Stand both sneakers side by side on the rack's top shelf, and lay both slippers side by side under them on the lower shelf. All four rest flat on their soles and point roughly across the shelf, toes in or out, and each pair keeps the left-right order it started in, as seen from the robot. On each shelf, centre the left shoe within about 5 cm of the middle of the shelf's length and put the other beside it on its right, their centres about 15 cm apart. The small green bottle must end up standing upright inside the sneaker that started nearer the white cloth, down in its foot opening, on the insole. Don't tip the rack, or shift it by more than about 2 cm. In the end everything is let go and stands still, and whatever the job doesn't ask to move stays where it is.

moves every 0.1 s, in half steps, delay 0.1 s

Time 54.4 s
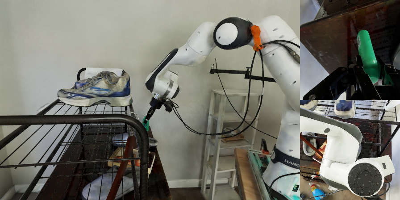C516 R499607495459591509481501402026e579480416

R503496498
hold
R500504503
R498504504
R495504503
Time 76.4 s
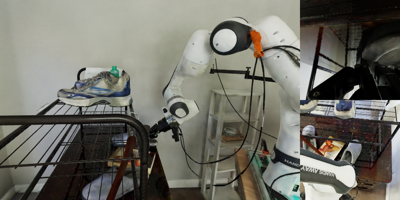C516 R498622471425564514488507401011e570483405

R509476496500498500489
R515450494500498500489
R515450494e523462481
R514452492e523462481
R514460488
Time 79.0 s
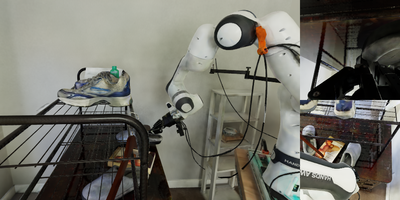C516 R508616475425566510493507400011e574478404

R580474519500490503490
R586468518500488503490e531474510
R570468512499492506490e527476503
R571460514499490506490
R573456510499488506490
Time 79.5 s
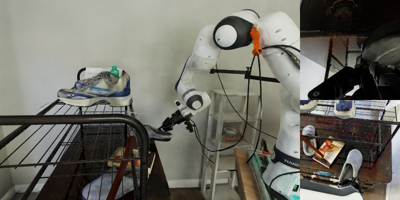C516 R521615482425566505499506400011e578476409

R574454511498488504490
R566422510499486506490
R555394505499484506490
R531356492499484506490
R513330481499484506490
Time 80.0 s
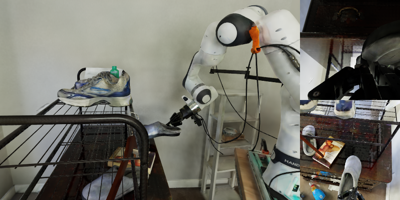C516 R533605486426568497510507401011e585471410

R496320471497484507490
R490322461496484505490
R468360454496490505490
R448396451498494504490
R427448446
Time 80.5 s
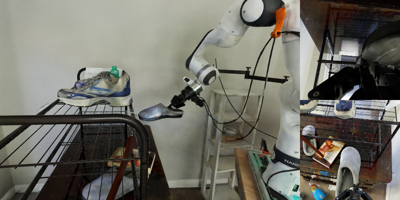C516 R529577484425565488521507403011e600459404

R416488447497502502490
R411512450
R432514470498506501490
R430518481498508501490
R422520487500508503490
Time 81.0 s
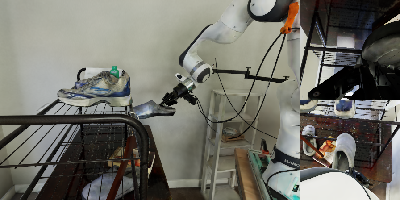C516 R516576475425564485524506403011e600458401

R409522486500510503490
R423520488501508502490
R418522487500508500490
R413520488501508502490
R403520488500508503490
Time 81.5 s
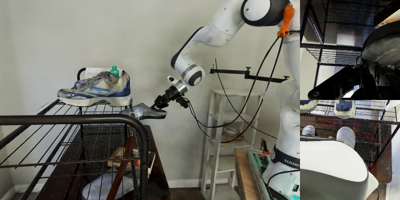C516 R503579471423563485524506403011e593462400

R423516491500508503490
R418516492500508500490e458526493
R413512491502510499490
R401508489500512500490
R419506493500510500490
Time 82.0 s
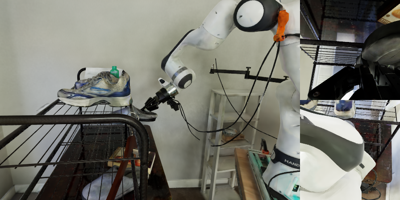C516 R489581467423562485523506403011e586466399

R418506494500510500490
R415506494500510500490
R401504489500512500490
R417504490500510500490
R417506490502510499490
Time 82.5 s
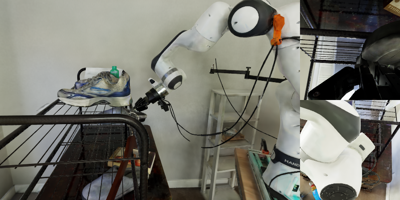C516 R475581464423562486522505403011e580470398

R424506493502510499490
R429504496503510500490
R433504496501510502490
R443504496501510502490
R452504497500510500490
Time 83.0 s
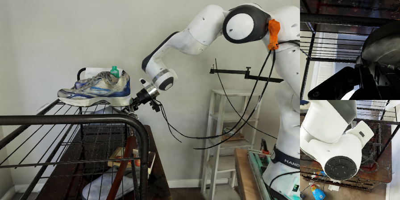C516 R464582462423562487522506403011e575474397

R461502501500510500490
R470506502502508499490
R477510502502508499490
R480516502502508499490
R480518499502508499490
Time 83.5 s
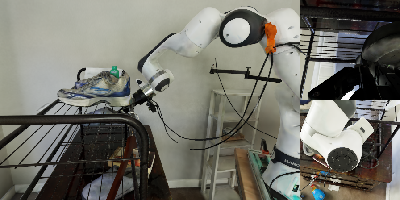C516 R461584461423563487521505402011e573477396

R480518499502508499490
R481512501502508499490
R484506502502508499490
R484500502501508502490
R487498502501508502490
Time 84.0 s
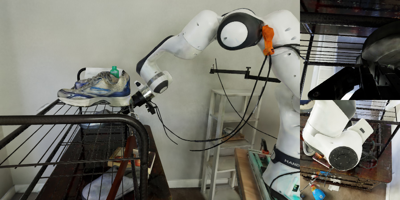C516 R460586461424564487521505402011e571479396

R487498502501508502490
R487498502501508502490
R487500499500506500490
R492500499
hold
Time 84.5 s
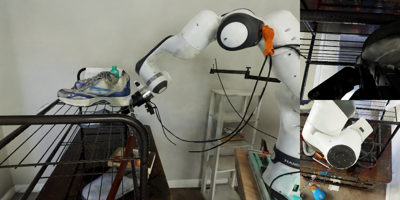C516 R458586461423563489519506402011e571479396

hold
R503500505
R503500505
hold
hold
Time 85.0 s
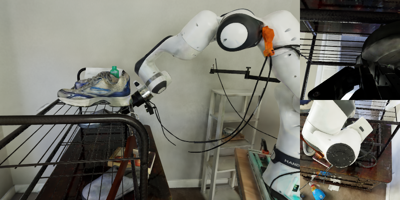C516 R458586462423563490518506402011e570479395

hold
R499500496
R499500496
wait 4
R502500499500500500531
R502502499500500500531
R502500499500500500530
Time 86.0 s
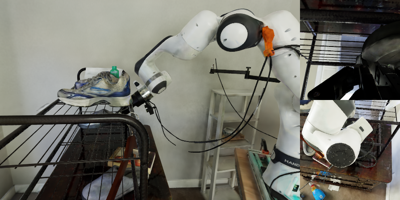C516 R458586461423563490518506402021e570479395

R502500499500500500521
R502500499500500500512
R502498499
R514484500
R527468500
